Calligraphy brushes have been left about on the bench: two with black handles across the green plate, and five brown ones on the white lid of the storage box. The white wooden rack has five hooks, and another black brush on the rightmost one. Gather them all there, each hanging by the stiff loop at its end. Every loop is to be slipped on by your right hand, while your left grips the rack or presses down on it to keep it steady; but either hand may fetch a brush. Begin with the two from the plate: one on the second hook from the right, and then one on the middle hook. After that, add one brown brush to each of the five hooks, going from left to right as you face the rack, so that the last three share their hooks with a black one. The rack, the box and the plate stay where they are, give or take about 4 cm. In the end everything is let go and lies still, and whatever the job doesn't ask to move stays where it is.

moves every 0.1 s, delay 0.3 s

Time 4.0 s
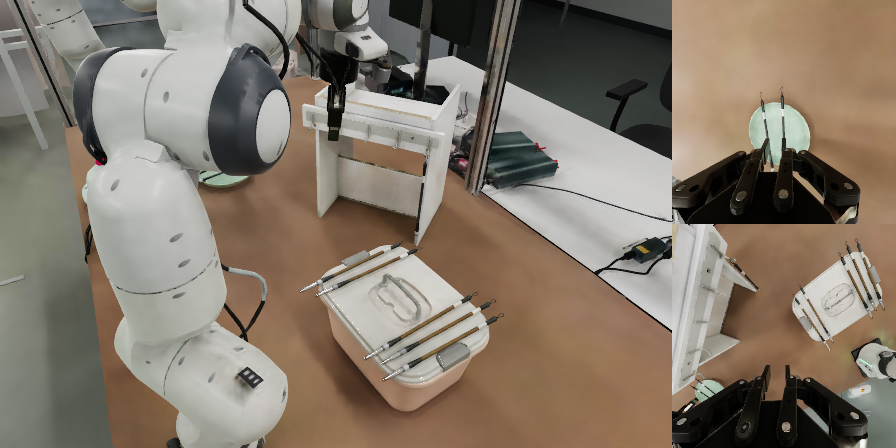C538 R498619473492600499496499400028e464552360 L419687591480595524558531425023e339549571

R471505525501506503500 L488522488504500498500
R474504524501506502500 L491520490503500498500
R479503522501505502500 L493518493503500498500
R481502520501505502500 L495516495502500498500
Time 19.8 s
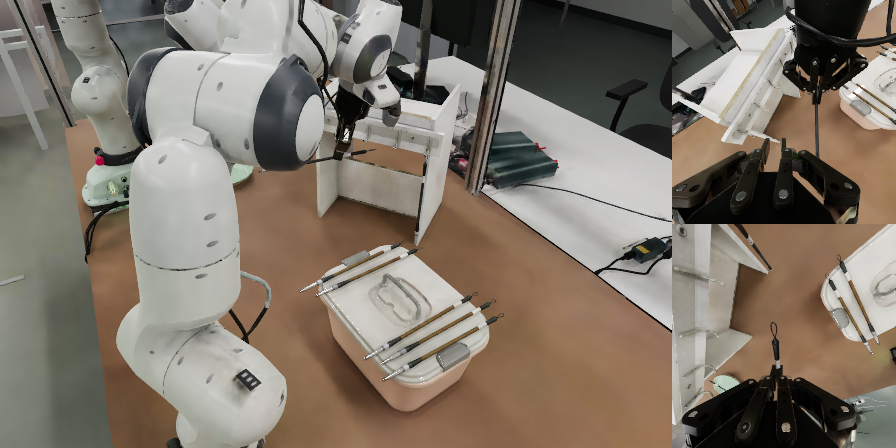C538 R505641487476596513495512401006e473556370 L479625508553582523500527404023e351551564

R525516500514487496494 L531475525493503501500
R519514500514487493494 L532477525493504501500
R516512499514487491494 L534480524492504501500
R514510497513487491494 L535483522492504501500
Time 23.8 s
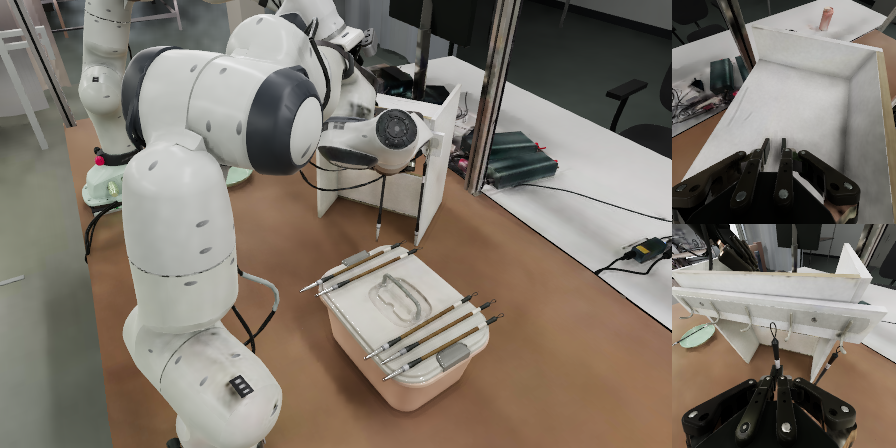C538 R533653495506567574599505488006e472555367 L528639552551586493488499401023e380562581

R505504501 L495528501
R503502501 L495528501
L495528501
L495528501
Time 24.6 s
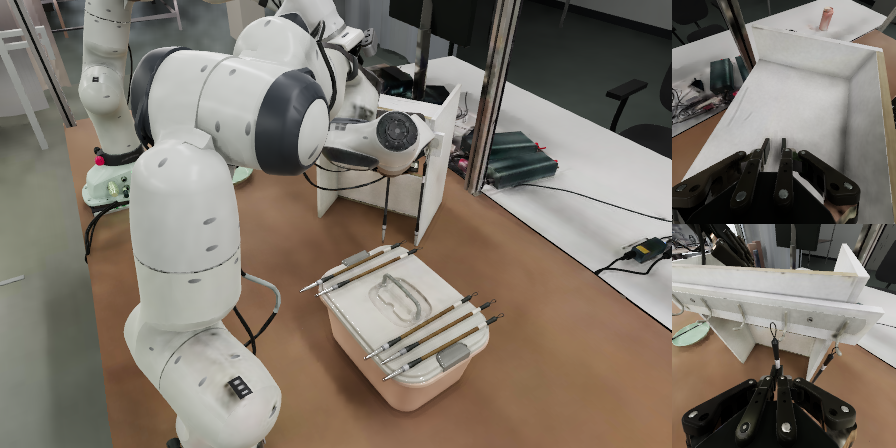C538 R535654496508567574599501488006e474555368 L528639552551586493488499401023e380562581

L495528501
L495528501
L495528501
L495528501
L495528501
L495528501
L495528501
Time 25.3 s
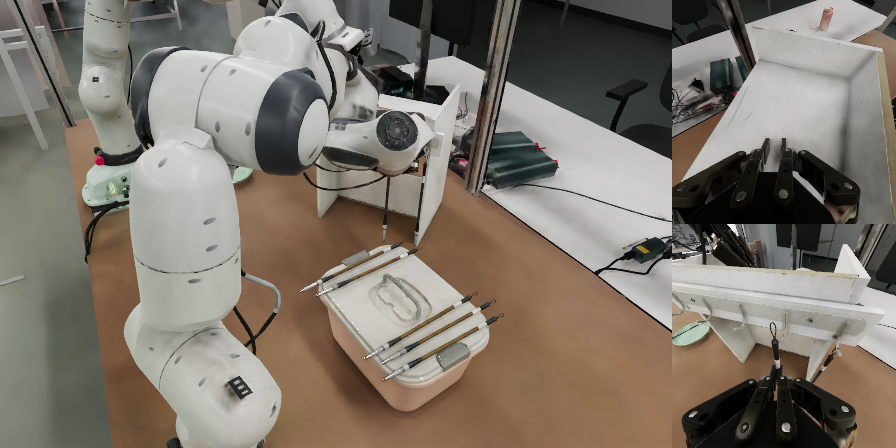C538 R535654496508567574599501488006e474555368 L528639552551586493488499401023e380562581

L495528501
L495528501
L495528501
L495528501
R499505498 L495528501
R499508497 L495528501
R499511497 L495528501
R500509498 L495528501
R501510499 L495528501
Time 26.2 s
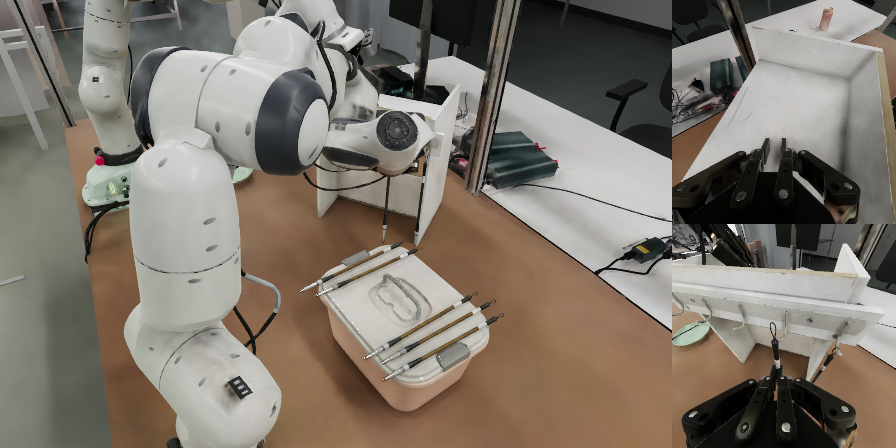C538 R535655495508567574599501488006e474555368 L528639552551586493488499401023e380562581

R501511500 L495528501
R502513500 L495528501
R502513501 L495528501
R502511501 L495528501
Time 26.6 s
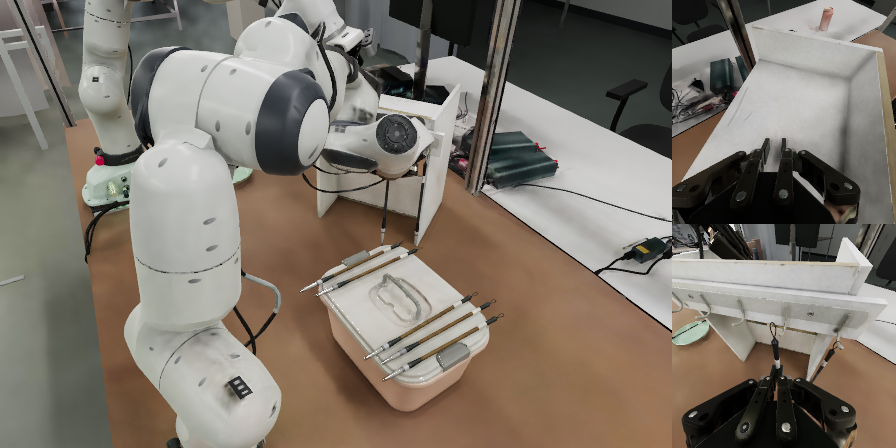C538 R535656494508567573599502487006e474556368 L528639552551586493488499401023e380562581

R502508502 L495528501
R501505503 L495528501
R501504503 L495528501
R501503503 L495528501
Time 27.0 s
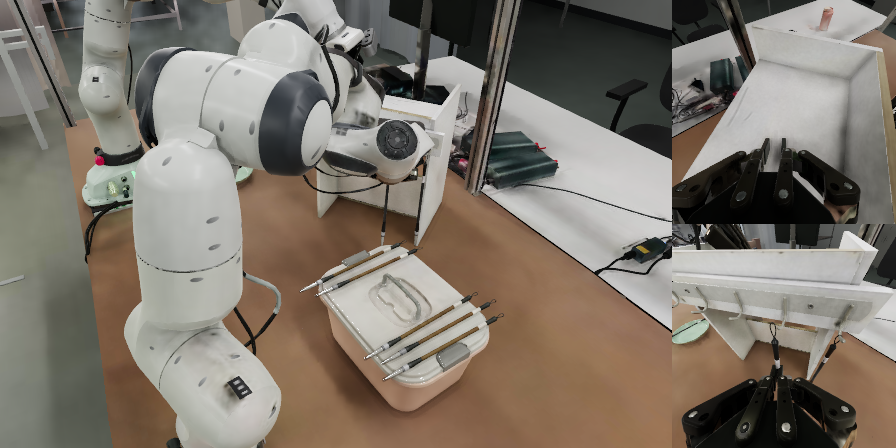C538 R535659494508568573599502487006e475556369 L528639552551586493488499401023e380562581

R502503503 L495528501
R502502504 L495528501
R502500504 L495528501
R502499504 L495528501
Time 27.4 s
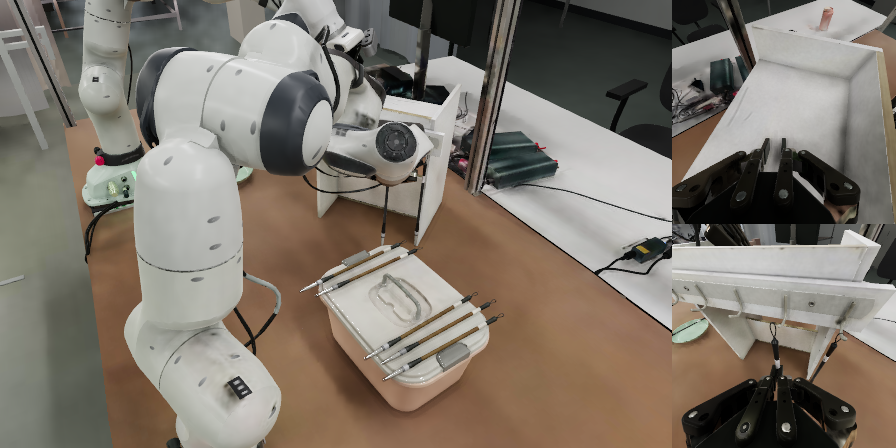C538 R534660494508567573599502488006e475556369 L528639552551586493488499401023e380562581

R502499502 L495528501
L495528501
L495528501
L495528501
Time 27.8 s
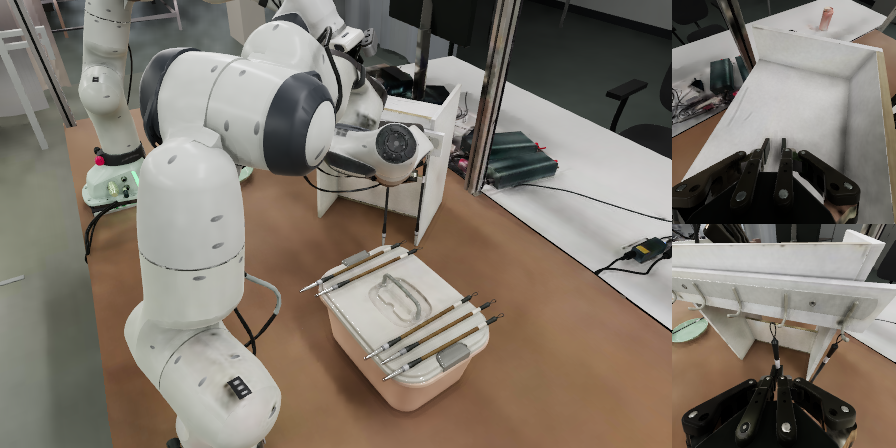C538 R535660495508567574599501488006e476556370 L528639552551586493488499401023e380562581

L495528501
L495528501
R500502503 L495528501
R501505506 L495528501
R502506508 L495528501
R503507509 L495528501
R504507509 L495528501
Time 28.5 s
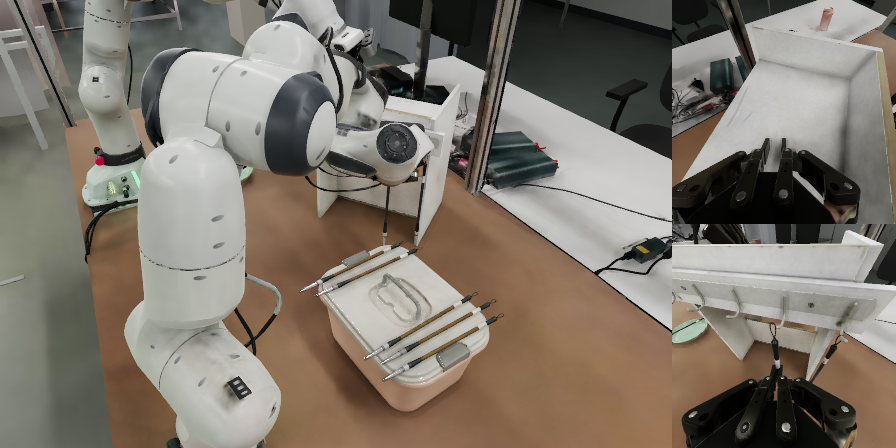C538 R535660495508567574599501488006e476557371 L528639552551586493488499401023e380562581

R504506509 L495528501
R504505508 L495528501
R504505508 L495528501
R503505508 L495528501
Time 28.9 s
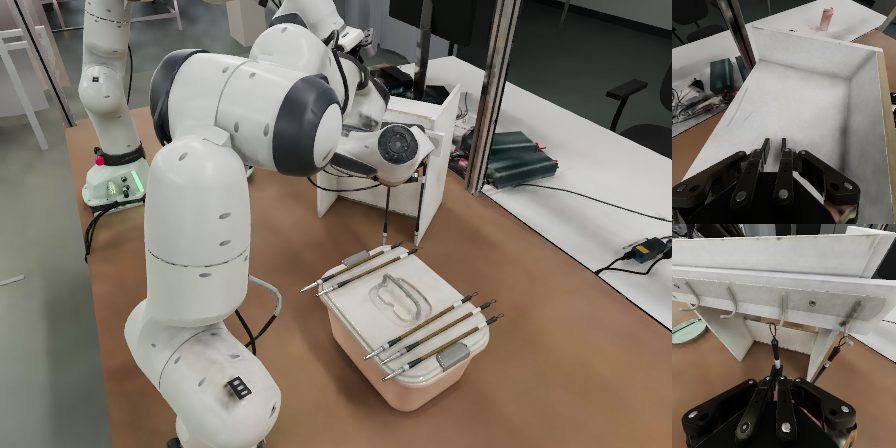C538 R536662497508567574599502488006e478558372 L528639552551586493488499401023e380562581

R503506508 L495528501
R503506509 L495528501
R503507509 L495528501
R502505507 L495528501
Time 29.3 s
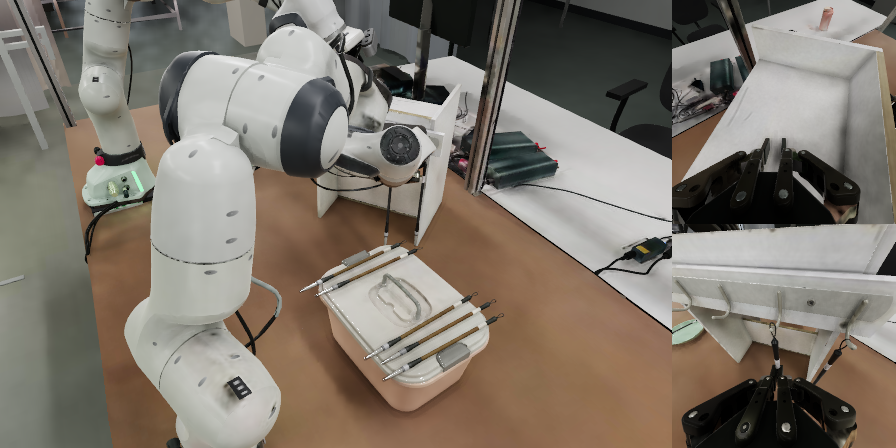C538 R537663499508567574599502488006e479559374 L528639552551586493488499401023e380562581

R501504505 L495528501
R500502503 L495528501
R499501503 L495528501
R499500502 L495528501
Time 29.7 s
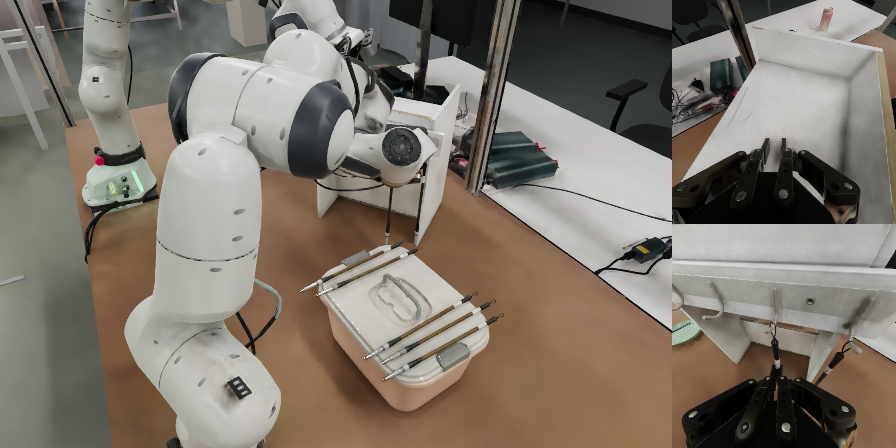C538 R538665501508567574599502488006e481560376 L528639552551586493488499401023e380562581

R498500502 L495528501
L495528501
L495528501
L495528501
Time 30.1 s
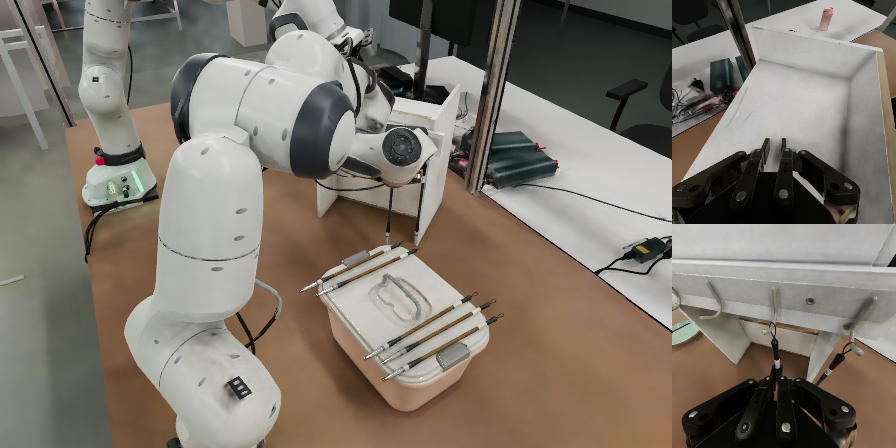C538 R538665501508567574599502488006e481561376 L528639552551586493488499401023e380562581

L495528501
L495528501
R501501499 L495528501
R501501499 L495528501
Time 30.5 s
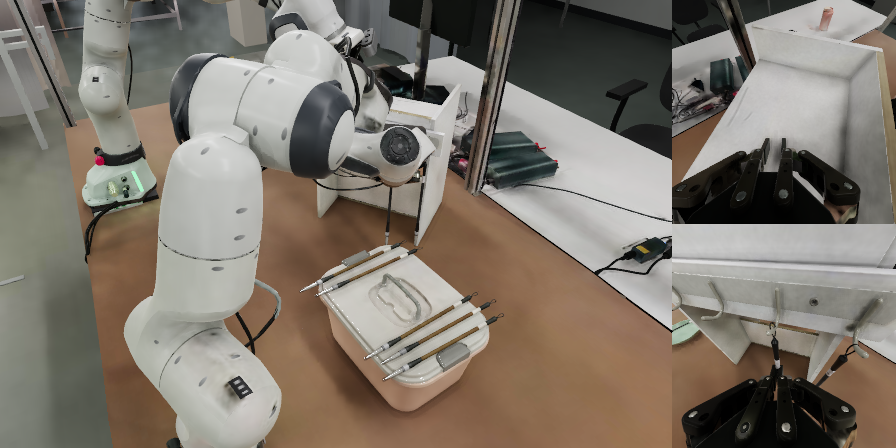C538 R538665501508567574599501488006e481561376 L528639552551586493488499401023e380562581

R502501499 L495528501
R502501499 L495528501
L495528501
L495528501
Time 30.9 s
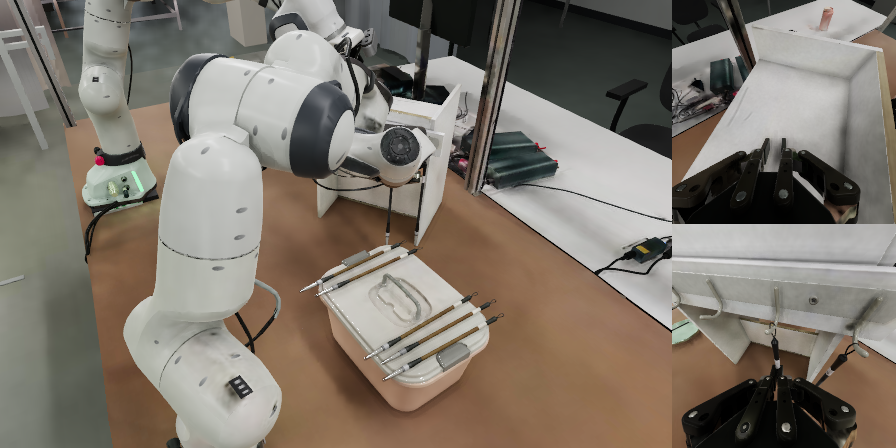C538 R538665501508567574599501488006e481561376 L528639552551586493488499401023e380562581

L495528501
L495528501
L495528501
L495528501
L495528501
L495528501
R499500500501499500522 L495528501
R499500500501500500522 L495528501
R500500500500500500521 L495528501
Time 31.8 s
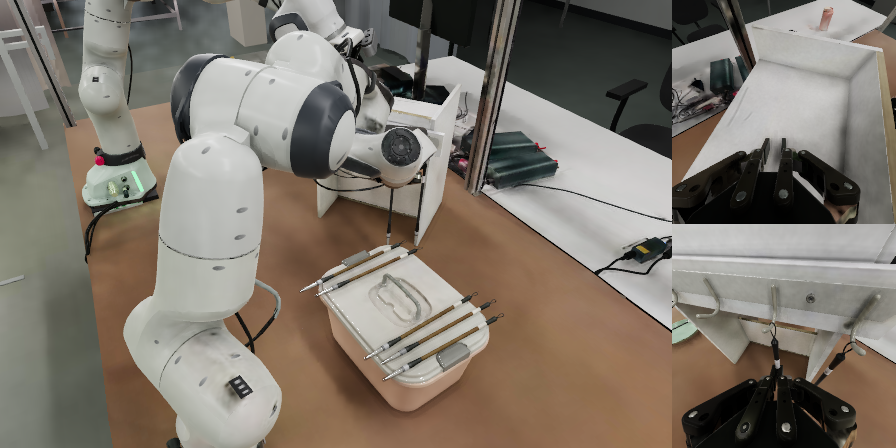C538 R539665501509567574599501488006e481561376 L528639552551586493488499401023e380562581

R500500500500500500511 L495528501
L495528501
L495528501
L495528501
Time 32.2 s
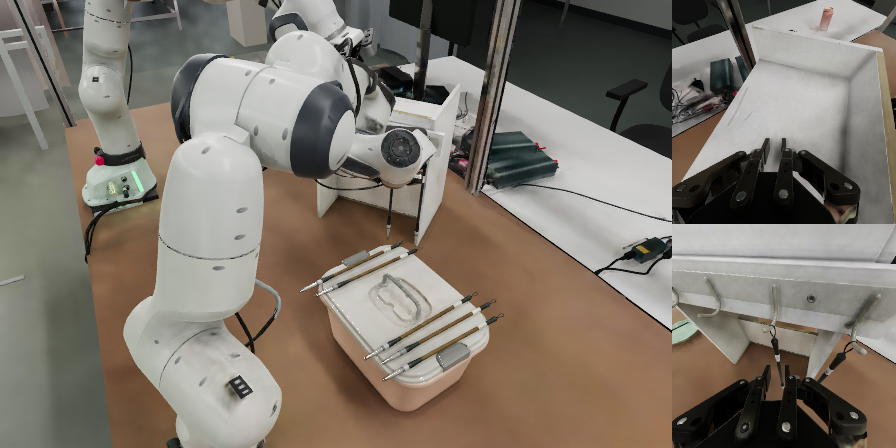C538 R538665501509567574599501488028e481561376 L528639552551586493488499401023e380562581

L495528501
L495528501
L495528501
L495528501
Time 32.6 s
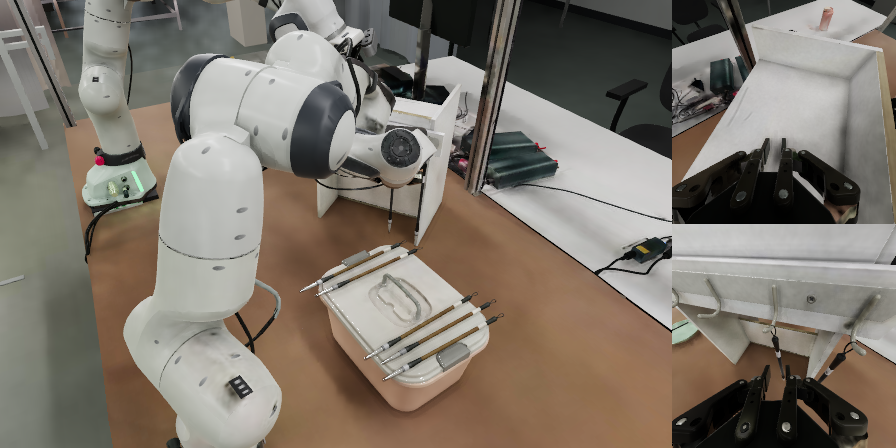C538 R538665501509567574599501488028e481561376 L528639552551586493488499401023e380562581

L495528501
R495498492499502503500 L494515501501500503500
R491495485499504505500 L494503501501499503500
R488494483497506508500 L490488503502498504500
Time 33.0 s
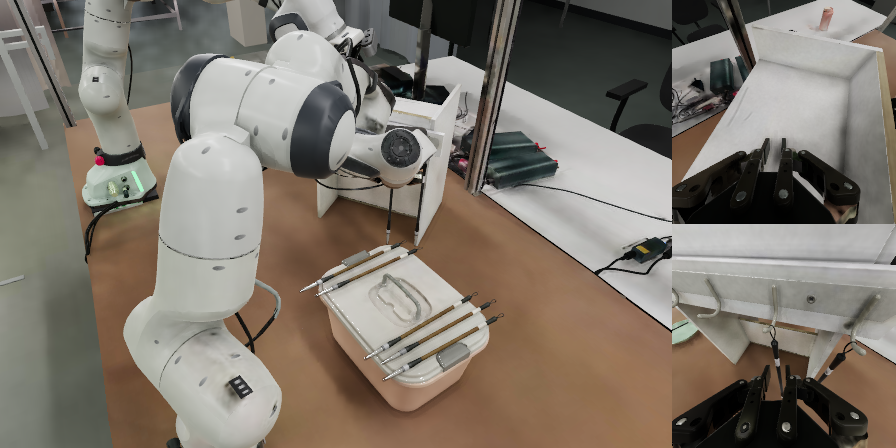C538 R538665501509567574599501488028e481561376 L528639552551586493488499401023e380562581

R485491481496508510500 L486474504502496505500
R483489480496509511500 L484460504502495505500
R484489482497507509500 L487460502501495503500
R484490483497508509500 L482457502501493503500
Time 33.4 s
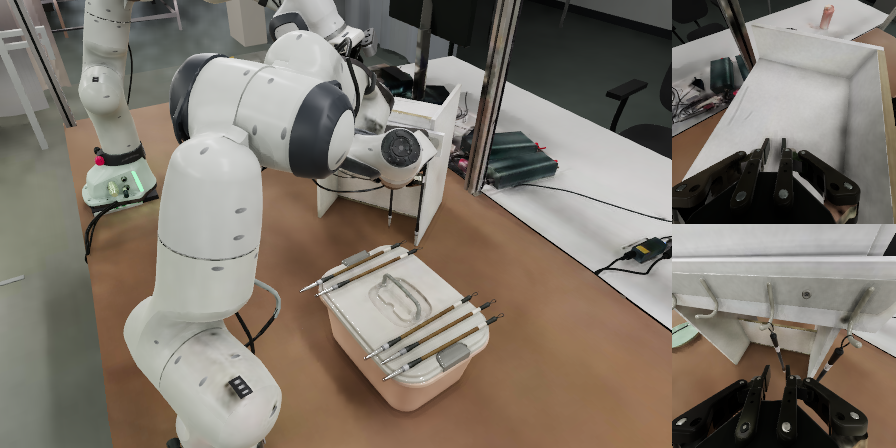C538 R538665500508568573598506483028e480560375 L527638553549587495488501401023e379562580

R484490484496508509500 L477458503501491505500
R484490485495509510500 L473456505502490506500
R486491486496508509500 L477463503501491504500
R486491486496509509500 L471468506501490505500
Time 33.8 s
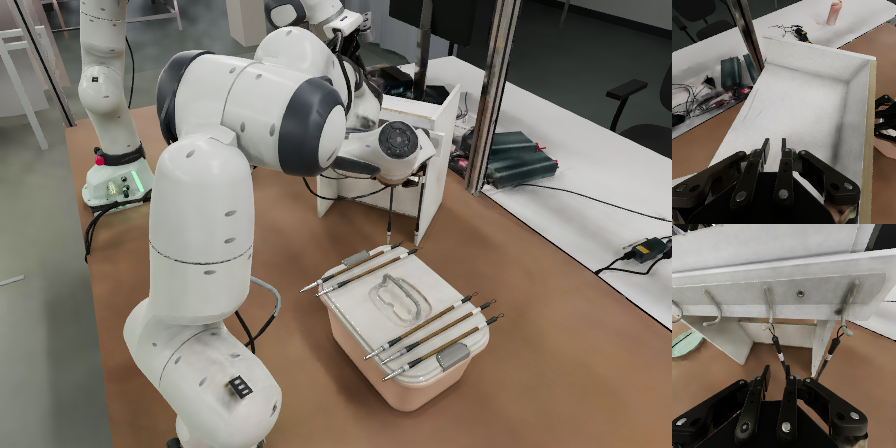C538 R535663497507571570596514476028e478558373 L523627554546589500493504400023e375559579

R486491486495509510500 L465474509502488506500
R485490486495510510500 L458476511503486507500
R487491487496508508500 L466479508502488505500
R486490488496508508500 L463486509503488505500
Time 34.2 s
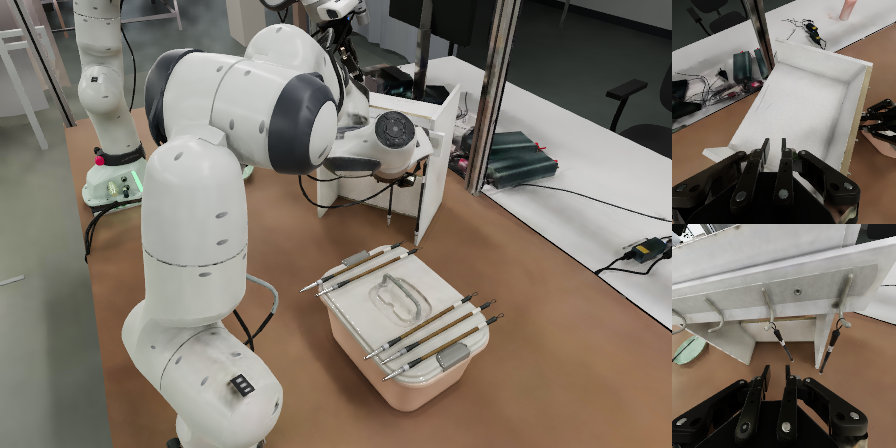C538 R533662496506574567592521468028e476557371 L515618557541591507502507400023e370557577

R486490488495509509500 L458494512503488505500
R485489488494510510500 L452500514504486506500
R487490488495509509500 L459501513504489505500
R486490488495509509500 L457505513504489504500
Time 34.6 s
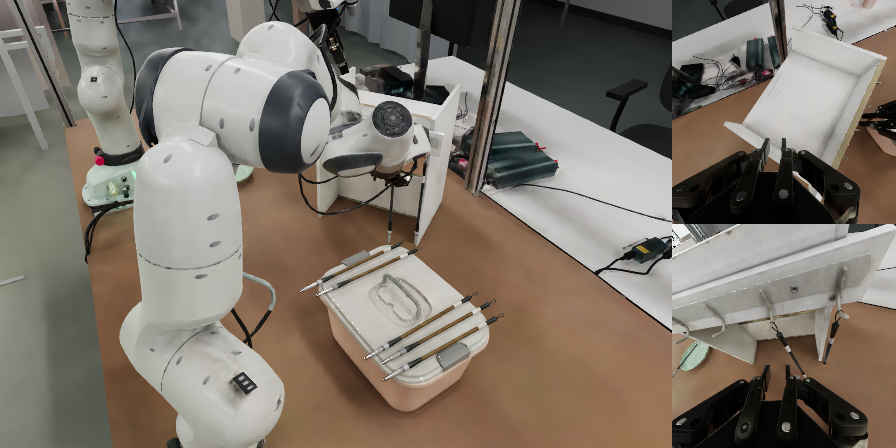C538 R530660495505577564588527460028e474556370 L505614559533593514513510401023e365554575

R485490488494510509500 L456510513504489504500
R484489488494510509500 L451514515504488505500
R485490489495509507500 L459511512504490503500
R485489490495509508500 L459513512503491503500
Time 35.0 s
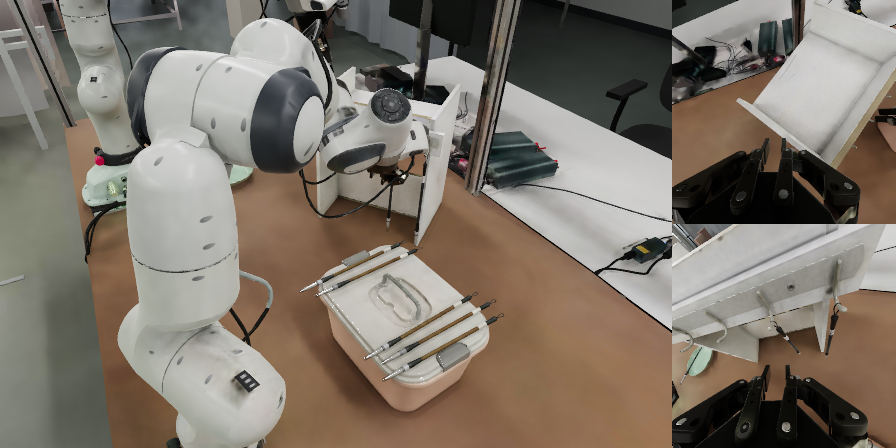C538 R528659495503580559582532452028e472555368 L494616563526594520522515404023e359552573

R484489489494510508500 L457516512503491503500
R484488490493510509500 L453520514503490504500
R486488491495509507500 L460516511502491503500
R486486493495509507500 L460517510502492502500
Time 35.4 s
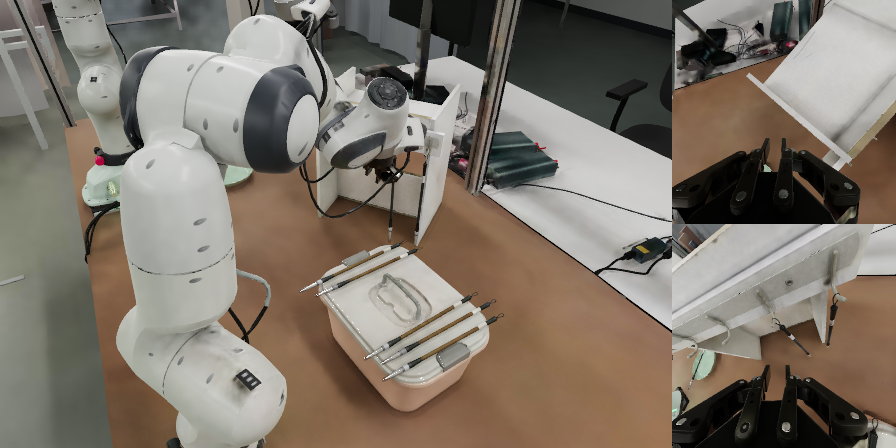C538 R525657494502584555575535444028e471554367 L484622566518595526530519407023e354551572

R486486494494510508500 L459519510502492502500
R484485495493511508500 L456523511501491503500
R487486496494509507500 L463518508501492502500
R486485496494509506500 L463520508500492502500
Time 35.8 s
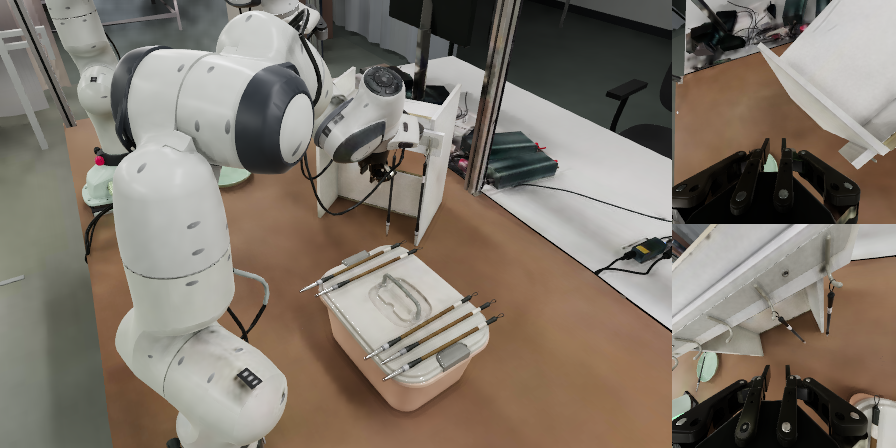C538 R521655492500587550568537437028e470554365 L474629570512595530536524410023e349550571

R485485496494510507500 L462522508500492501500
R483484496493511507500 L459525508500492502500
R486486496494510506500 L465520506499493501500
R485485496494510506500 L466521505498493500500
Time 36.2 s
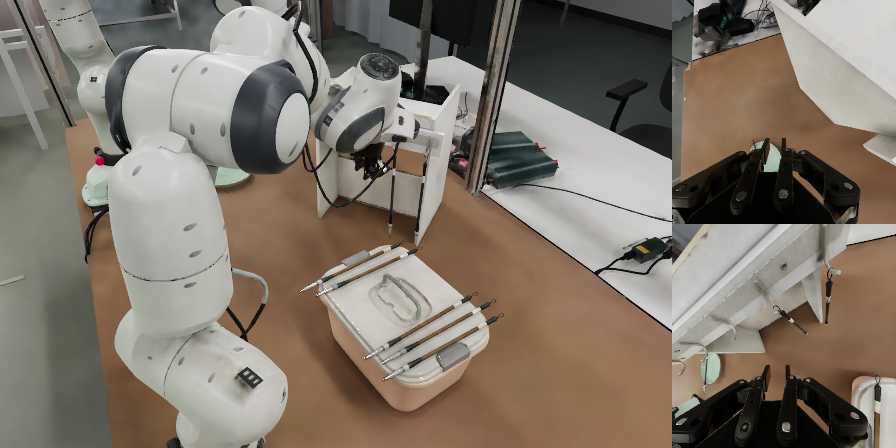C538 R518653492498589545560537429028e469553364 L464636573505594534542529414023e344549570

R484484496493511506500 L466523505498493500500
R482483496492512506500 L464528506498493500500
R484484497493510504500 L470523503498494499500
R483484497493510504500 L470524503497494499500
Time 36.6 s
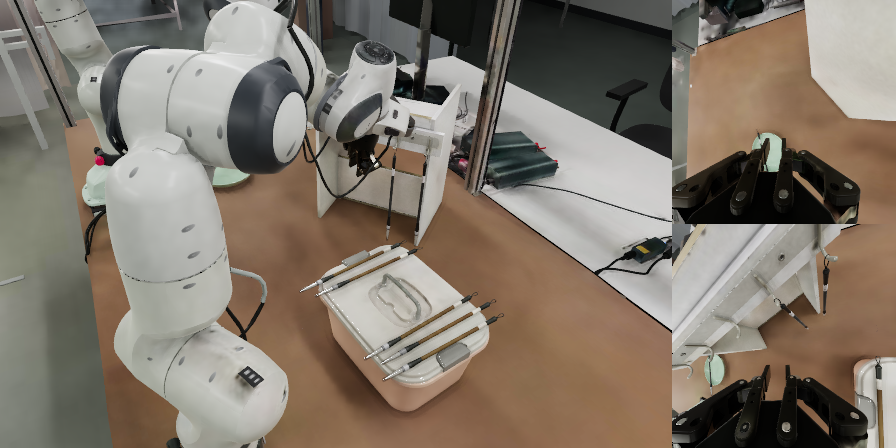C538 R514651491495592540551536422028e468553364 L454644576499593536546533417023e341549569

R482483496493511504500 L469525504497493499500
R480482496492512505500 L467529505497493499500
R482484497493510504500 L473523504497494498500
R481483497493510503500 L472525504498494498500
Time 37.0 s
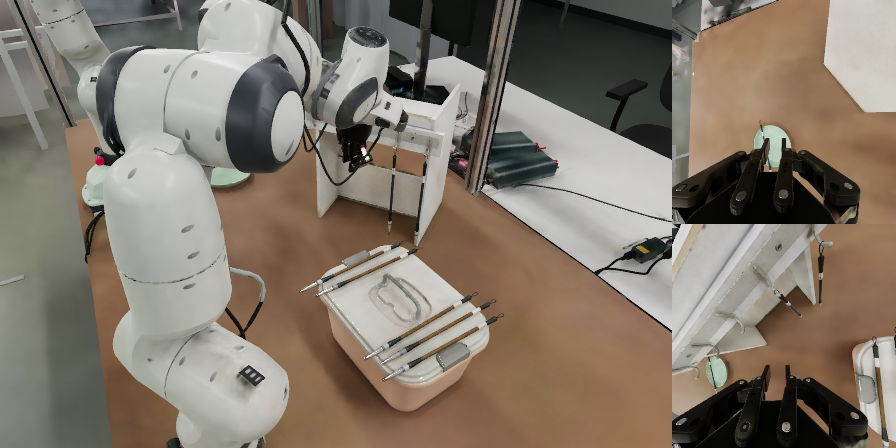C538 R509647491494594533541533415028e467553364 L444653579493592537550536421023e338549568

R479482497492511503500 L471526504498494498500
R477481497492513503500 L468529505498493499500
R480483498493511502500 L474524504497494498500
R480482498493511502500 L474525505497494498500
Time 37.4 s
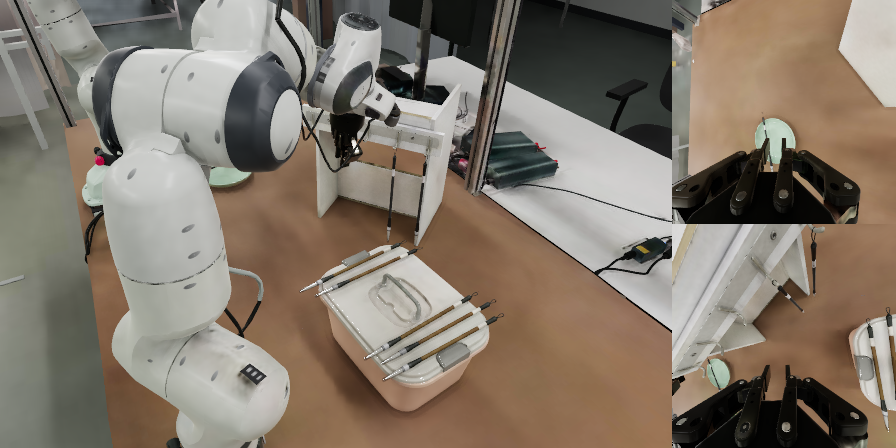C538 R505644491493596528534529410028e467553364 L437661581489592538552538424023e336549568

R478482498492512502500 L473526505497494498500
R476480498492513502500 L469530506498493498500
R480483499493511501500 L475524505497494498500
R479483500493511500500 L475525505498494498500
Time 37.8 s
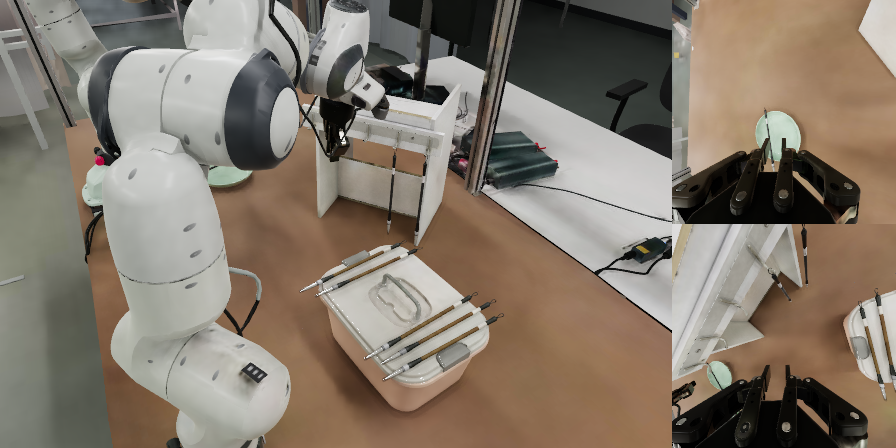C538 R499640490492597522524523406028e466553364 L428669583484591538555540426023e335549567

R478483499493512501500 L475526506498494498500
R476481500492513501500 L472530507498493498500
R480484501493511501500 L477525506498494498500
R480485502493512501500 L477527507498495498500
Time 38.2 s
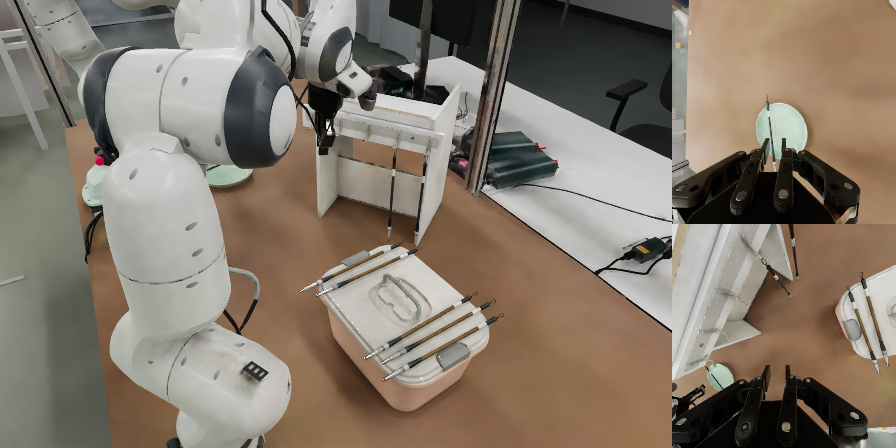C538 R493636490492598516514517403028e465553364 L420678586480591537557541429023e335549567

R480485502493513501500 L477529508498495498500
R478485502493513501500 L476532509498495499500
R481487503494511501500 L480528508499495499500
R483488503494510501500 L484527508499496499500
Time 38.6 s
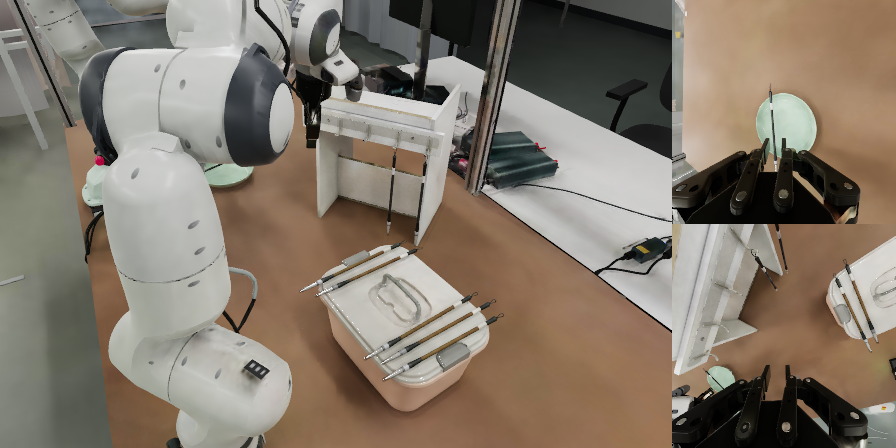C538 R487631489492599511504511401028e464553365 L411686588477591536560542432023e335549568

R487490502495510502500 L488524507499497498500
R489492502495509502500 L491522506499497498500
R489493502496508502500 L492519505499497498500
R489494503497507501500 L494516505499498498500
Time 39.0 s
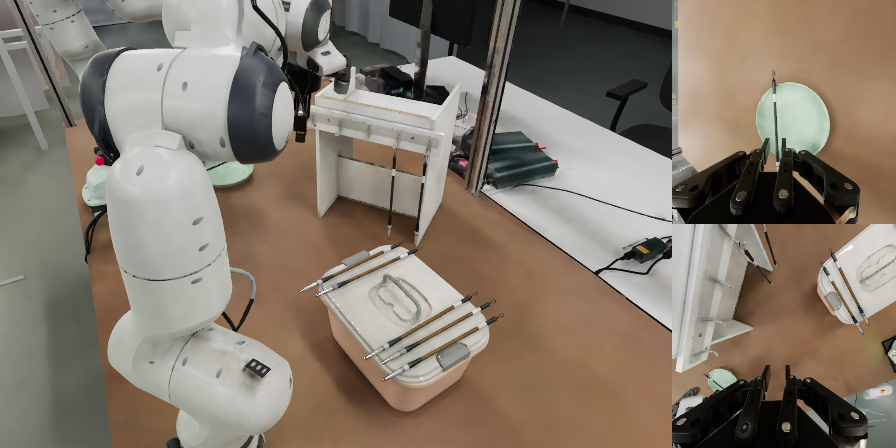C538 R482627489491599506495506400028e464553367 L404694590474590535561543434023e338549568

R489494503497506501500 L496513504499498497500
R489494502497505501500 L498511503499498497500
R490494502498505501500 L498510503499498497500
R490495502498505501500 L498509503499498497500
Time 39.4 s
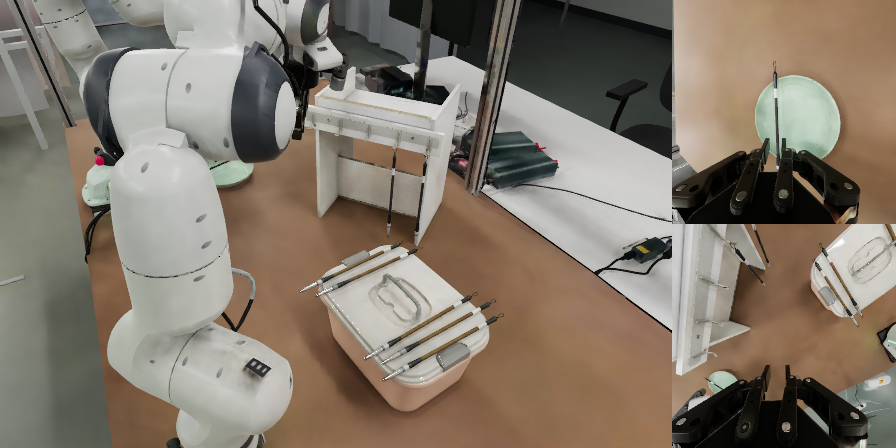C538 R480626489490599504490503401028e464554368 L401699591473590535562544435023e342549570

R490495502498505502500 L498510504499498497500
R491496502498504502500 L499508503499498497500
R491496503498504502500 L501506502499499497500
R492497503499503501500 L503504501499499497500
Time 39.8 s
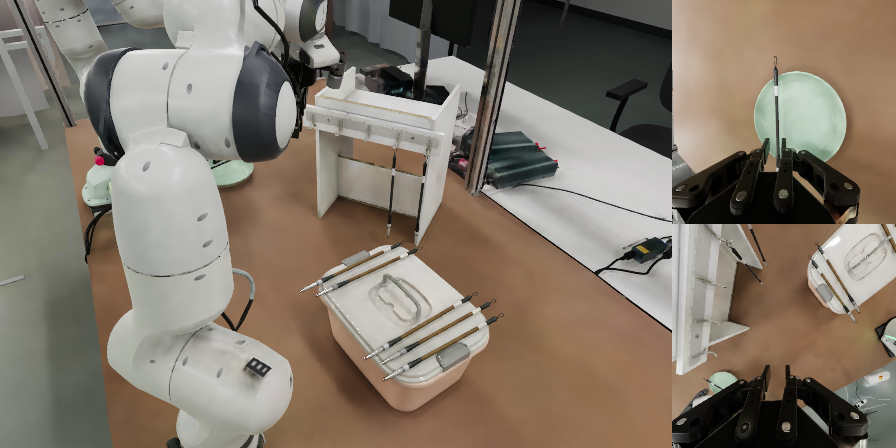C538 R479625488489599503487502401028e464554368 L399702592472590535562544435023e343549571

R492497503499503501500 L504502501499499497500
R492497503499503501500 L504502501499499497500
R492497503499503501500 L504501501499499497500
R493498502 L502501501
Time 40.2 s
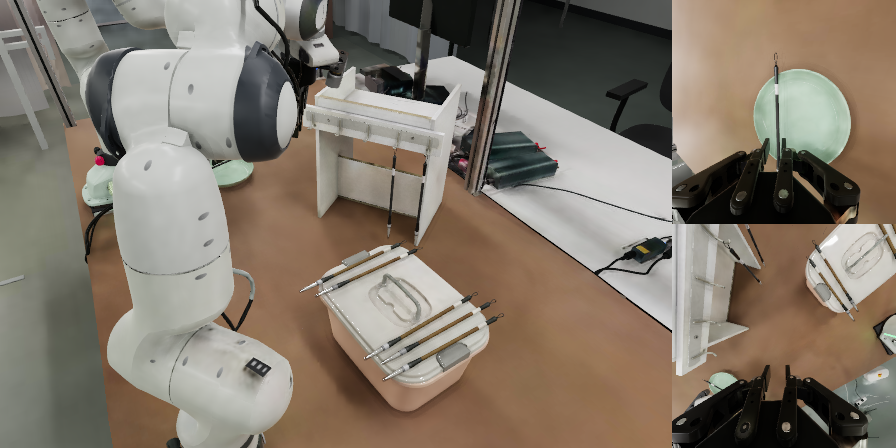C538 R479625488489599502486501401028e464554369 L399703592472590535562544436023e344549571

R495499501
R498499501
hold
hold
